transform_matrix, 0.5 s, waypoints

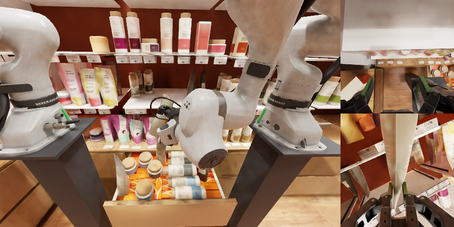R 77 -8 621, 96 27 -8, -23 91 35, 23. L 137 683 956, 49 -1 -87, 1 -100 2, 91. Camera -427 -3 851, 89 -3 -46, -2 -100 1
right matrix: -0.163 -0.229 0.960 0.077 0.320 0.908 0.271 -0.008 -0.933 0.352 -0.075 0.621; gripper: 0.023
left matrix: 0.873 0.014 0.487 0.137 0.022 -1.000 -0.011 0.683 0.487 0.020 -0.873 0.956; gripper: 0.091

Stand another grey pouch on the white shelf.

right matrix: -0.092 0.058 0.994 0.118 0.496 0.868 -0.005 -0.063 -0.863 0.493 -0.109 0.726; gripper: 0.000
